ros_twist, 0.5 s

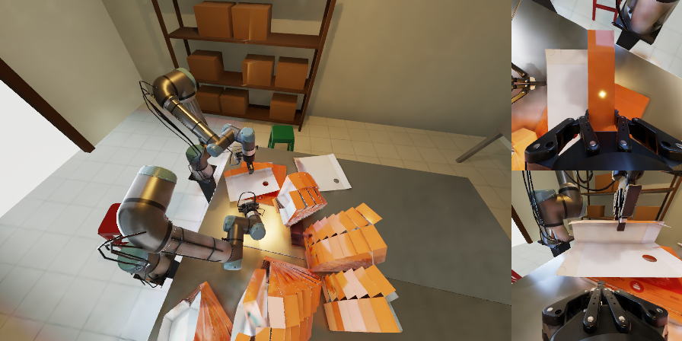R 388 122 51, -38 73 -57, 89 46 0, 0. L 361 317 130, 1 0 -100, -47 88 0, 51. Camera 543 -343 1016, -13 59 -79, 98 21 0

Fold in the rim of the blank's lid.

right_twist: {linear: {x: 0.000, y: 0.000, z: -0.001}, angular: {x: 0.00, y: 0.00, z: 0.00}}
right_gripper: {position: 0.000}
left_twist: {linear: {x: 0.000, y: 0.000, z: 0.010}, angular: {x: 0.00, y: 0.00, z: 0.00}}
left_gripper: {position: 0.011}
